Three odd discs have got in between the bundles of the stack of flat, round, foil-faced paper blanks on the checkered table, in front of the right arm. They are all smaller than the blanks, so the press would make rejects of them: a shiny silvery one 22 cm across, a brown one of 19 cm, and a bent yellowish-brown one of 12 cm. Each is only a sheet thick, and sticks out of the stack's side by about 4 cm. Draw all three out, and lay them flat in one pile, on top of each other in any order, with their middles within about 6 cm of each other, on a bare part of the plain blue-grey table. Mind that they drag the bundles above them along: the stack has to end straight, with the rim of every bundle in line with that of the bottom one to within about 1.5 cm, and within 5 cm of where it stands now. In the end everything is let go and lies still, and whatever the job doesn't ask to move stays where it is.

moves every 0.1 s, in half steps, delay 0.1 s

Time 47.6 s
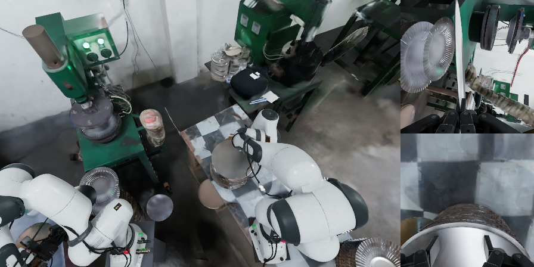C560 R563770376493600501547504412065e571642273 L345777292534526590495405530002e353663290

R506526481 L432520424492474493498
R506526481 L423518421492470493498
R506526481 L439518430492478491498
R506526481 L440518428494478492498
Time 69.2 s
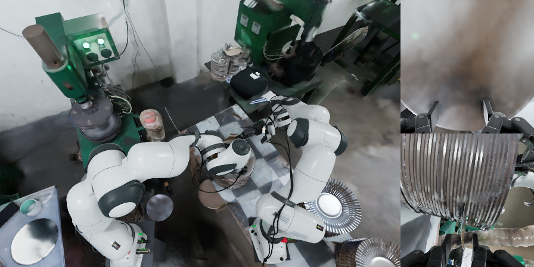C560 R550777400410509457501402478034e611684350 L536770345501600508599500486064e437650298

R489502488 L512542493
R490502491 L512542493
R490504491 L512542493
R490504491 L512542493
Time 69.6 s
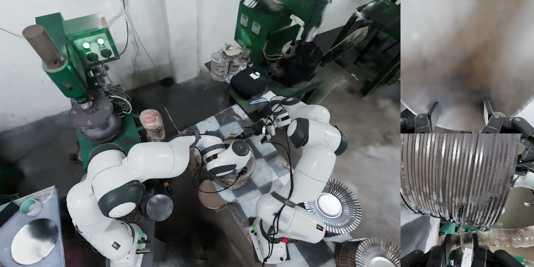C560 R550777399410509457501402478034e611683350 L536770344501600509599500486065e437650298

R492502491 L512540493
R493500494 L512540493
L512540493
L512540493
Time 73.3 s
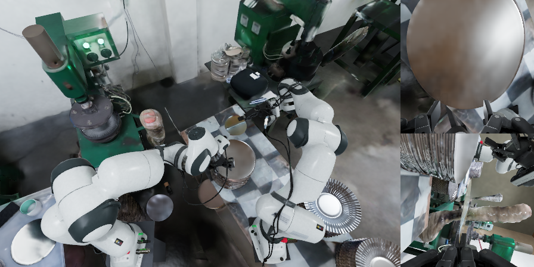C560 R553756419408510463499403475004e610681349 L529759345541591495591459493064e423642282

R480472403496508499497 L485484496495498453500
R480474403498508499497 L492482498497498451500
R480472405498510499497 L497480495498498449500
R478472404499510498497 L497478495500498450500
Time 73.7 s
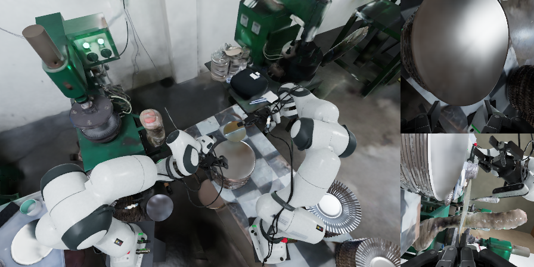C560 R550753407407508464500403477004e608671342 L526757346563578494578437497064e420641278

R478474404499510498497e468418422 L497476495500498448500
R478474404501512496497 L496470501502496449500
R480476405501512496497 L493468504505494447500
R479478407501514496497 L487464511507490448500
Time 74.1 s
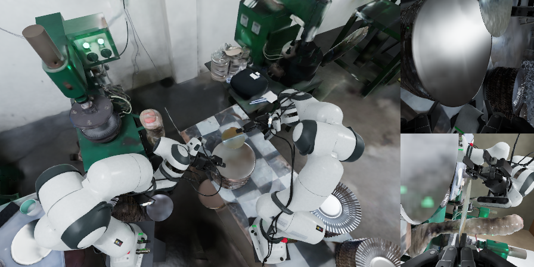C560 R547749394406507468500403478003e605661333 L524756347580559496560420501064e419641278

R479478407500514494497 L483462516509488448500
R479478407500514494497 L475460522509484448500
R481478407500516494497 L469458527511482449500
R481478407501516496497 L464456531511480449500
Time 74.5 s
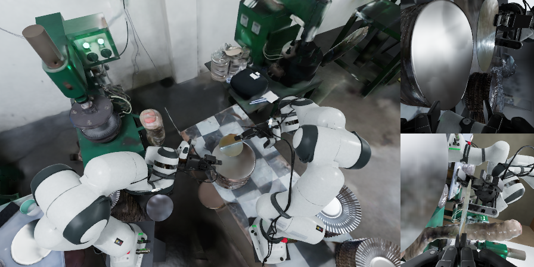C560 R543746382404507472499403478003e600653323 L522753349593538503537407503064e417641280

R483478408501516496497 L461458534513478449500
R467484426502514494497 L460458538513476449500
R455490447502510494497 L462462539511476453500
R461494470500506494497 L476478533508482465500
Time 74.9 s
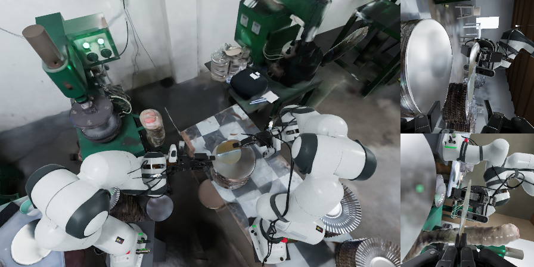C560 R539744371402507479498403478003e594647312 L515746353598513514513401502064e415641281

R456498479500502494497 L488492526506488479500
R458500486 L500500521505494489500
R458502486 L506502516504496493500
R465500486 L508502515504496495500
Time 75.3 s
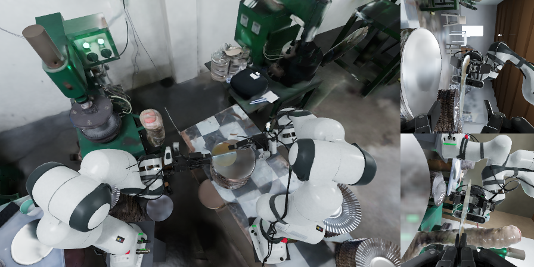C560 R534743368402508481497403477004e591645308 L512744355598503519503400501064e415641284

R470500487 L508502515504496495500
R474498488 L507504512
R476498489 L507506510
R476498489 L505504510
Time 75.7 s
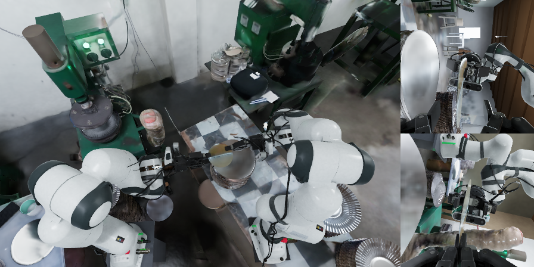C560 R530743367402507481497403478004e589644307 L513744356598501521501400500064e416641285

R474498488 L506500508
R478498489 L503498503
R484498491
R490498493
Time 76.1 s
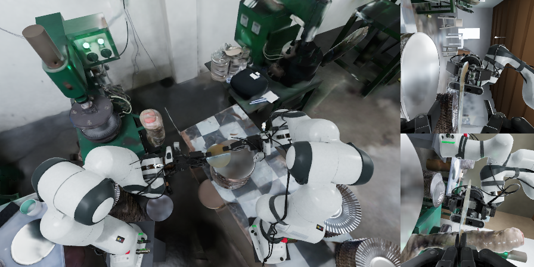C560 R527743367402507481497403478004e588644307 L513744357598500521500400500064e417642287

R493498494 L499498496
R495498494 L499498496
R495498494 L499498496
R497498495 L499498496
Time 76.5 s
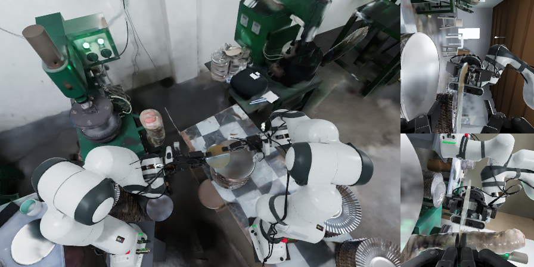C560 R526743366402509480496403477004e588644306 L513744357598500521500400499064e417642287

hold
hold
R503498503
R503498505
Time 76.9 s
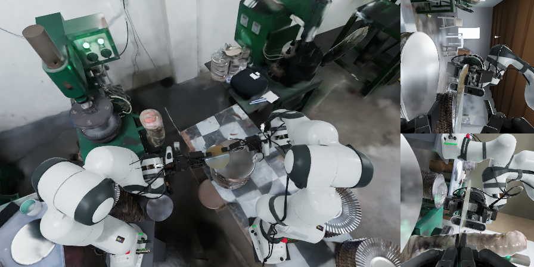C560 R526743365402510480495403477004e587643304 L514744357598500521500400499064e417642287

R503500503
hold
hold
hold
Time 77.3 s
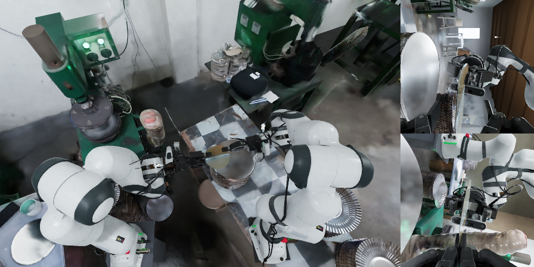C560 R526743366402510481494403478004e587643304 L513744357598500521500400499064e417642287

hold
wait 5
L499498498500500500460
L500498500500500500460
L500500500500500500460
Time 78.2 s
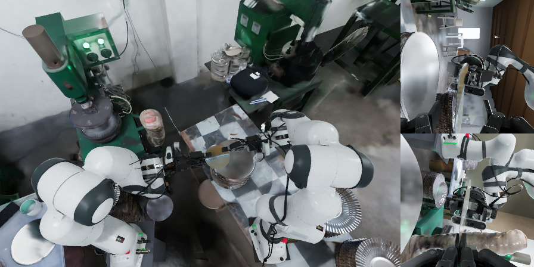C560 R526743366402510481494403478004e587643304 L513744357598500521500400499055e417642287

L500500500500500500460
L500500500499500502468
L500500500499500502478
R501504502 L501496502500500500493
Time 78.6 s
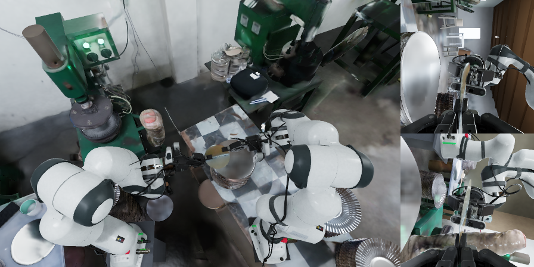C560 R526743365402509481495403478004e587643304 L513745357598501521501400499005e416642287

R501504502 L501496502
R501504502
R501504502
R501504502 L501498502
R501504502 L501498502
R501504502 L501496502
R501502502 L501496502
R501502502 L501496502
L501496502
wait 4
R500504500
R500504500
R506504502501498498530 L494498498
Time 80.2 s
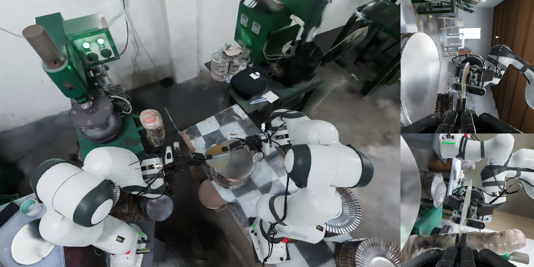C560 R526743366402509481495403478004e587644305 L513744357598501521501400499003e416642286

R512502501501498498530 L490498497
R527502506501498498530 L460506493501502498497
R541494503499498502518 L431516486503502497497
R549488504499498504506 L406528479
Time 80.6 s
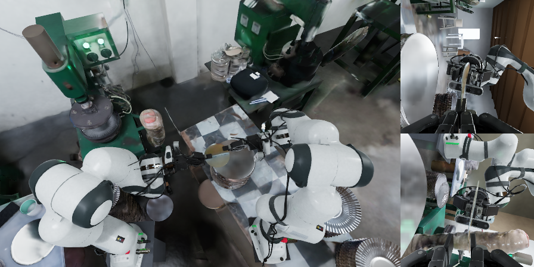C560 R528744367403512481493403477031e588644305 L512743358598500521500400500003e416641286

R538484498498498506500 L417530478
R544478498498498508500 L423544478504502495497
R549474497498496508500 L427554479507504492497
R561472499498496508500 L422570482507504490497
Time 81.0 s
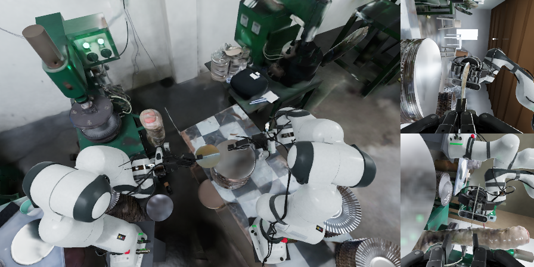C560 R535745369403513482491403477034e590644306 L500745357598497521497400501003e413642288

R551472498497496510500 L435574487507502492497
R551472498497496510500 L431582493504500493497
R549470497497496510500 L430584490502498492497
R553470497498496508500 L419582491502498492497
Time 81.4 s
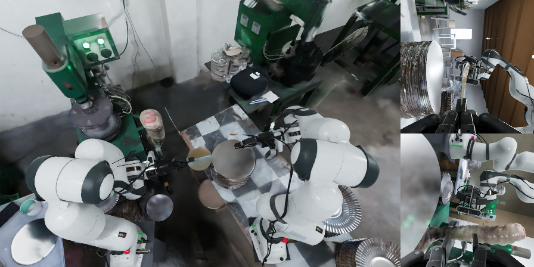C560 R543744371402513482491403476034e593645307 L490750356597493522493400499003e412644296

R541470495498496508500 L433572495504498495497
R537468494496496507500 L426568495502498494497
R533468493496494507500 L423566492501496496497
R534468491496494507500 L413566490502494494497
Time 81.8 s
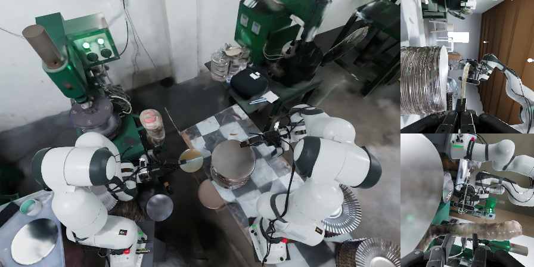C560 R550743372402513483491403476034e595645308 L480756356597490524489401500003e409648307

R528470491496494507500 L427560487501494496497
R517472490493496508500 L423558484501494496497
R508476488493496508500 L420556481501492498497
R501478484494496507500 L410556480499492498497
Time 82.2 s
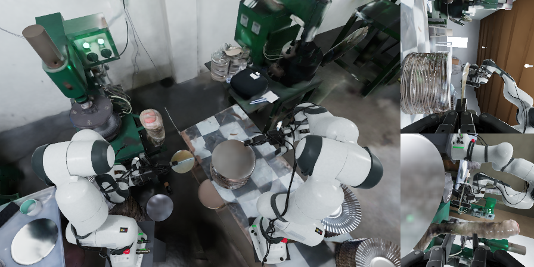C560 R554742373402513483492403475034e596646309 L468761356595489529488401501003e405651314

R499478483494494507500 L425550480501492498497
R499476483494494507500 L419548479499490498497
R498476485494496507500 L416546474498490499497
R499480487496496505500 L406548471498488499497
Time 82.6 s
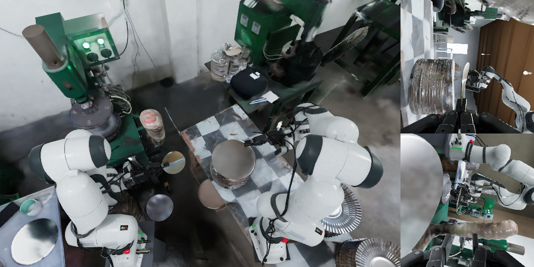C560 R554741373402511481493403476034e597646309 L457764356593489534487401503003e400654317

R502486492 L423542471500490500497
R501492496 L422540469498488501497
R501496498 L418540466498488501497
L409540461497486503497
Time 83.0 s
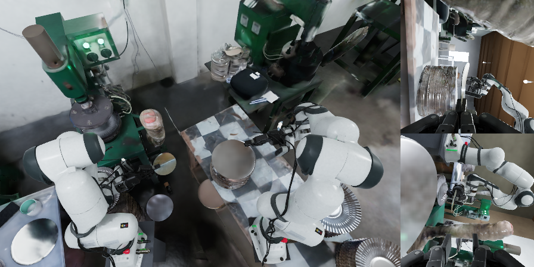C560 R554739372402509480496403477034e597646309 L445767355591490541488401504003e394656318

L423534463498488501497
L422534461498486501497
L420534458497484503497
L411534454494484505497
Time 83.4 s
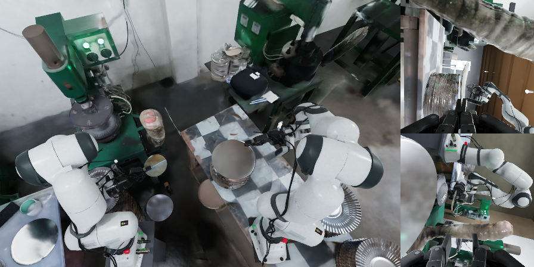C560 R554739372402509480496403477034e597646309 L433769353587493548489401507003e389656318

L427532456497486503497
L426530454495486503497
L423530451494484505497
L416532446492484506497e449520498
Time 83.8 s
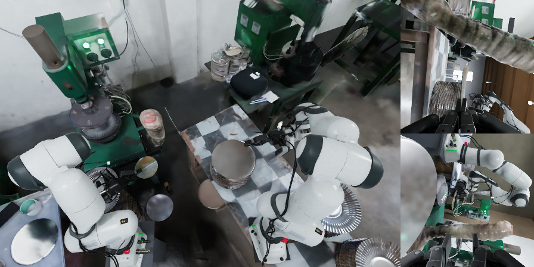C560 R554739372402509480496403477034e597646309 L421771350582496556490401508003e384656315

L429530450493486504497
L428530448490486505497
L424532447490486505497
L417532443488484507497
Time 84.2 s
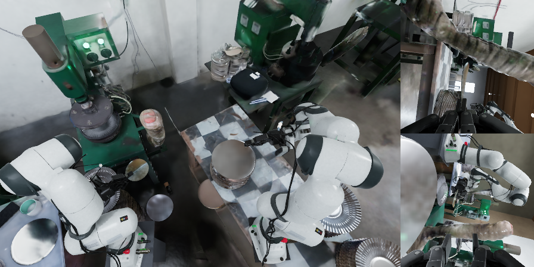C560 R554739372402509480496403477034e597646309 L409772347576500565491401510003e379656312

L431530449488488505497
L431530445488486507497
L427530442488486507497
L421530435485484508497
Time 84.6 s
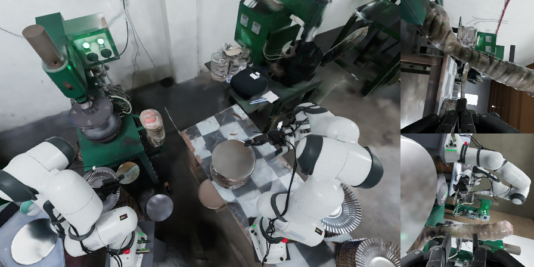C560 R554739372402509480496403477034e597646309 L396774342569505573493401513003e375655308

L436528442488488507497
L434526439488486507497
L432526439488486507497
L424528432485482508497
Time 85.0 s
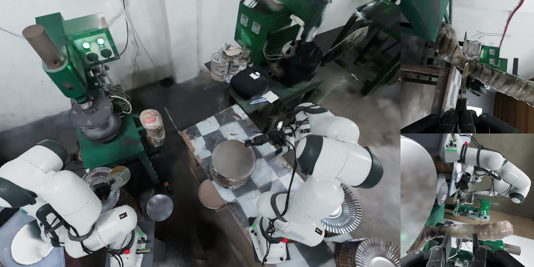C560 R554739372402509480496403477034e597646309 L386775338562510578495402516003e373655305

L439524439486486506497
L438524434486486506497
L436524434486486506497
L427526429485484508497
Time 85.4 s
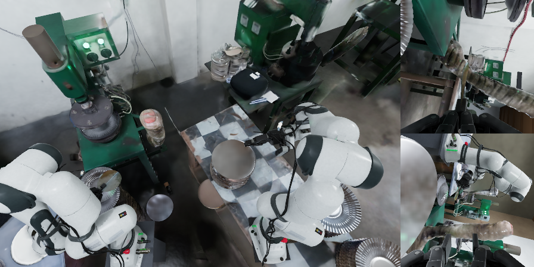C560 R554739372402509480495403477034e597646309 L375776332552515584496402521003e371654301

L442524435488488507497e479504479
L441524431486488506497e479504477
L440524428485486508497
L430522424485484508497
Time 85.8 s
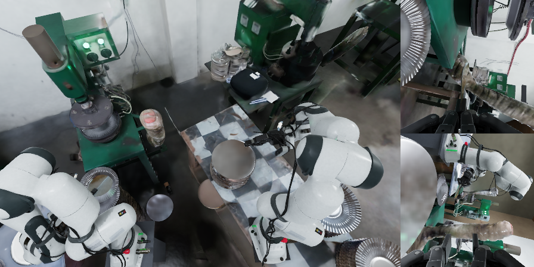C560 R554739371402509480495403477034e597646309 L364778326543521588496403525003e369654297

L447518433488488507497
L445518430486486506497
L444522428485486508497
L435524421483482508497
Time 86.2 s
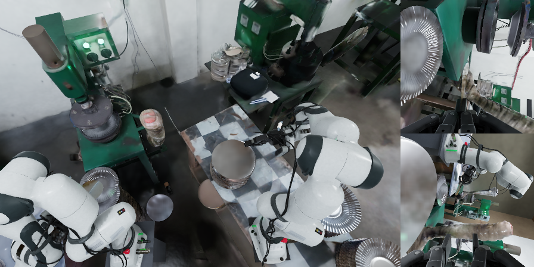C560 R554739371402509480496403477034e597646309 L353779319533526591497404529003e368654294

L449522433486486506497
L445522430486484506497e485506485
L440526428483482508497e483506487
L430526424483480510497
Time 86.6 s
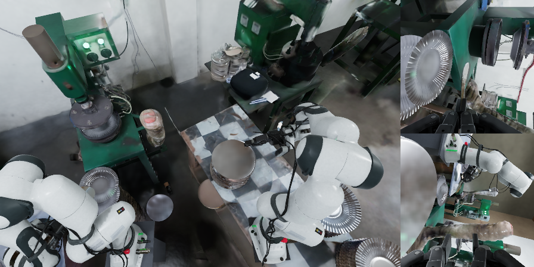C560 R554739371402509480495403477034e596646309 L344780312524532592497406533003e367653291

L440522435485482508497
L438522434485482508497
L435524431485480508497
L429526423483476508497
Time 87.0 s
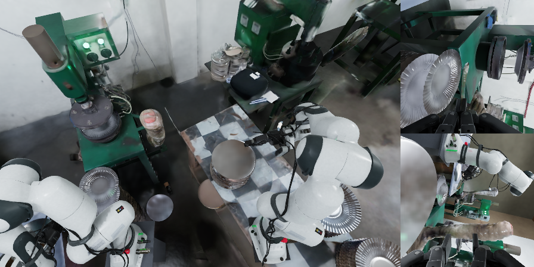C560 R554739371402509480495403477034e596646309 L335781304513537592497408538003e366653288

L443526431486482506497
L442528427484482506497
L439532424483480508497e474516497
L433534416481478507497e471518498
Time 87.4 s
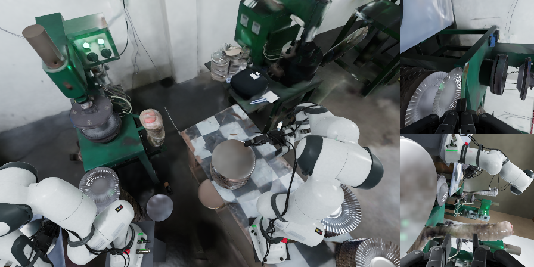C560 R554739371402509480495403477034e596646309 L325781297501541591495409541003e365653286

L448532427484484506497
L446532428484484506497
L440534426482482505497
L431538422480480505497
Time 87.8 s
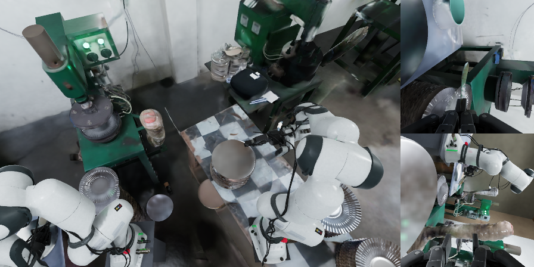C560 R554739371402509480495403477034e596646309 L315782289489545589493411544003e364653283

L447538431482484503497
L448540429483484501497
L444542428481484501497
L439542424480484503497e459530511
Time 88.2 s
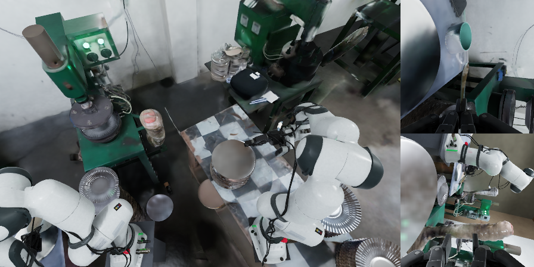C560 R554739371402509480495403477034e596646309 L304782281476548584490412547003e363653282

L447542433481486501497e460530509
L457550442483490501497
L468556451485492500497
L475562455485496500497
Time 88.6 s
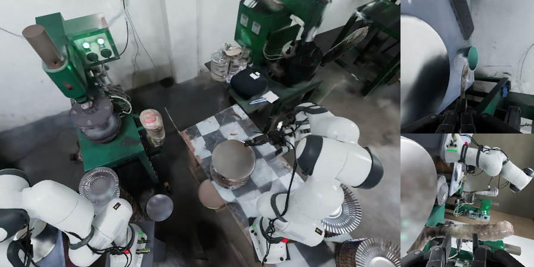C560 R554739371402509480495403477034e596646309 L296782275468550580488414549003e362654282

L483566460486498498497
L486564463486500498497
L490560464486500498497
L493558467486500498497
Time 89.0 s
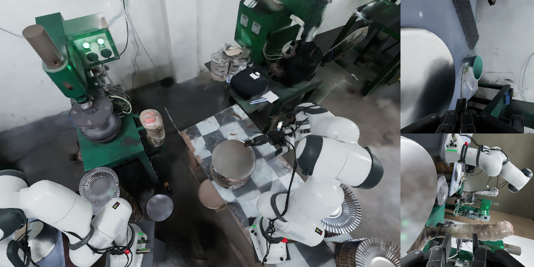C560 R554739371402509480495403477034e596646309 L292785272465551578486414550003e359657282

L493554467488502499497
L493554467487502501497
L495552467487502501497
L500548471488504499497
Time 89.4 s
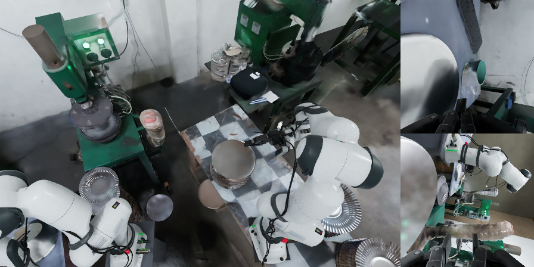C560 R554739371402509480495403477034e596646309 L290787271463552577485415550003e357658283

L505546474488504499497
L507544475488504499497
L507542477490504499497
L507542477490504499497
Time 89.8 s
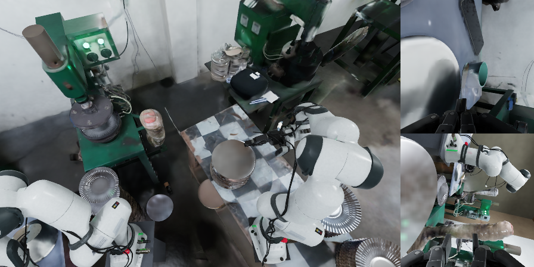C560 R554739371402509480495403477034e596646309 L289788270463552577484415550003e356659283

L508540479490506499497
L509534484492506500497
L509524490494504500497
L506512495
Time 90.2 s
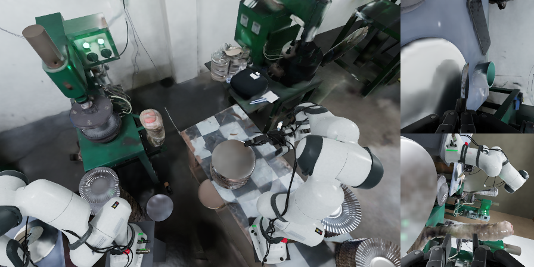C560 R554739371402509480495403477034e596646309 L290792268464556575485417554003e353662284

hold
L501492502
L501490504
L501490502
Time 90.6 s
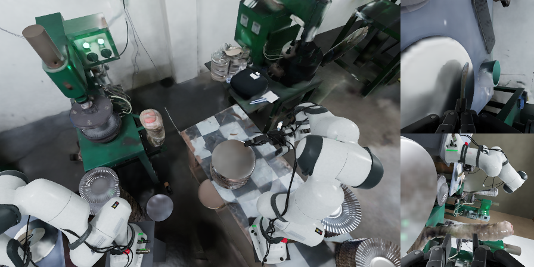C560 R554739371402509480495403477034e596646309 L290794267465557574485418556003e351663285

L501490502
L500492500
L500492500
L500492500
L500492500
L500494500
L501494502
L501494502
L501494502
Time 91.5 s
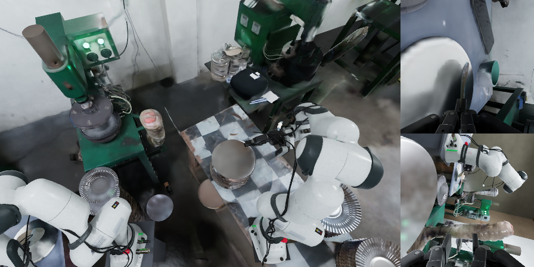C560 R554739371402509480495403477034e596646309 L290794267465556575485418555003e352663285

L501496502
L503496503
L503498503
L504500501
L506502502
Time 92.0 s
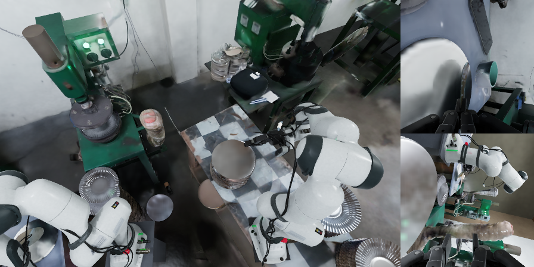C560 R554739371402509480495403477034e596646309 L290793268464556575486417555003e352663285

L504502501
hold
hold
hold
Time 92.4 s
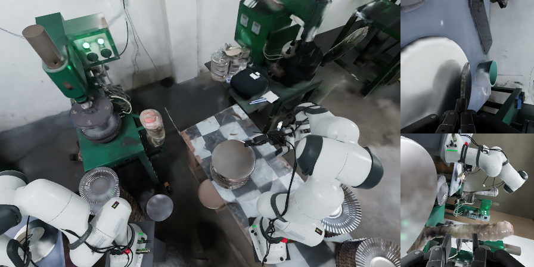C560 R554739371402509480495403477034e596646309 L290793268464556575485417554003e352663284

hold
L502502499498500499527
L502504499498500499527
L503508497497500497526
L504510495495500494514
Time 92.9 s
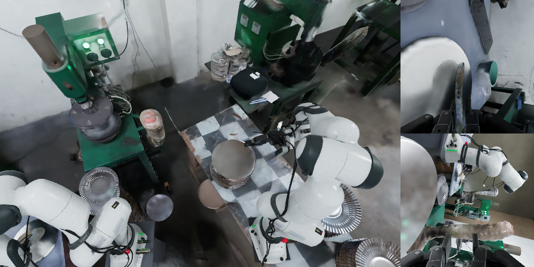C560 R554739371403509480495403477034e596646309 L290793268464556575485418555021e352663284

L504514493492500493500
L507516492490500491500
L508514488491498489500
L511512484491498487500
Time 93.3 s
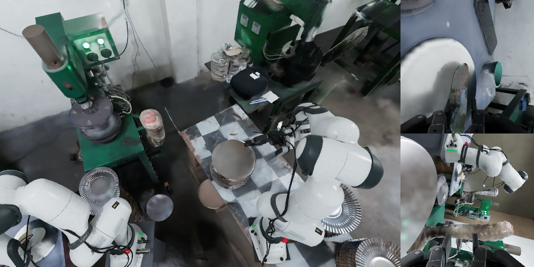C560 R554739371403509480495403477034e596646309 L290795266464559572484420557029e352663285

L517506470493498488500
L523502457496500491500
L530492438498500491500
L537486423500502492500
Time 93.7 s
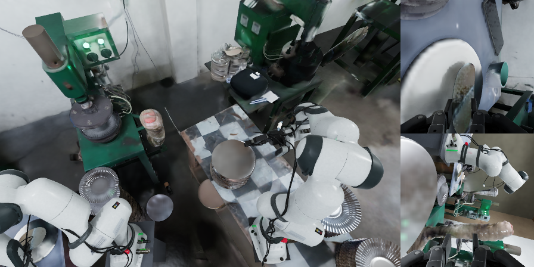C560 R554739371403509480495403477034e596646309 L292795262465562570481422560029e353662285

L531458436502502494500
L520430454e540462468
L504398478e577436472
L495372496
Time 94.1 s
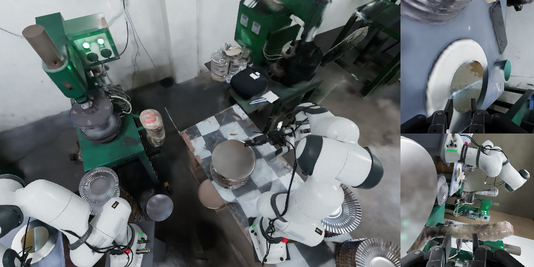C560 R554739371403509480495403477034e596646309 L298790252466564569480423561029e355660281

L490398507
L491434510
L499474512
L504496507500500494500
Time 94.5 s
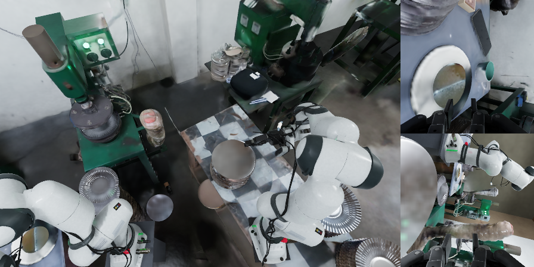C560 R554739371403509480495403477034e596646309 L296776251465562570482422560029e366651278

L503504503498500493500
L500502500498502493500
L498500499498502493500
L497498497
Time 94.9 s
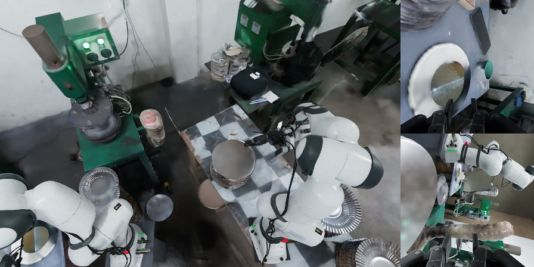C560 R554739371403509480495403477034e596646309 L297776253466562571480422559029e368650278

L495496494
L494496492
L495498494
hold
